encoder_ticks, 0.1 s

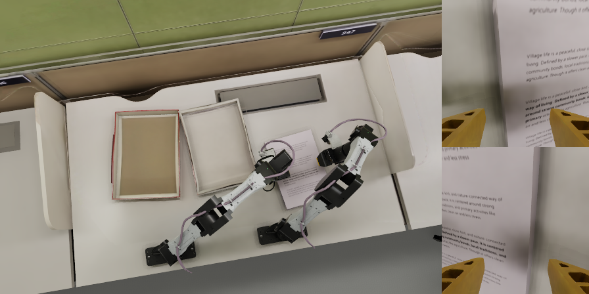R joints -48 126 99 -82 -12 -56, 254 -464 64, -5 38 -92, 9 -92 -38, 53. L joints -62 136 115 -50 8 -69, 235 -253 59, 3 -35 -94, 10 -93 35, 52. Camera 81 10 1431, 22 -4 -98, -18 -98 0
1497,3479,3170,1119,1912,1409,53,1347,3592,3355,1474,2143,1262,52

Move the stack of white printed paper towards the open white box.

1497,3479,3170,1119,1912,1408,52,1348,3591,3357,1475,2143,1262,52
